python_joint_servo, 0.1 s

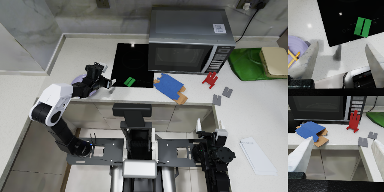R joints 0 1 -1 3 -4 1, 118 -332 185, 100 -5 -2, -5 -100 -2, 101. L joints -19 101 -46 -13 -2 0, 377 212 156, 72 -22 -65, -33 -94 -4, 80. Camera -147 -36 888, 49 3 -87, 4 -100 -2
right.servo_j([0.008, 0.012, -0.020, 0.052, -0.070, 0.024])
right.gripper.move(0.101)
left.servo_j([-0.323, 1.762, -0.810, -0.223, -0.027, -0.008])
left.gripper.move(0.080)

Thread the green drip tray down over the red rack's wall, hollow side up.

left.servo_j([-0.356, 1.856, -0.907, -0.178, -0.051, 0.012])
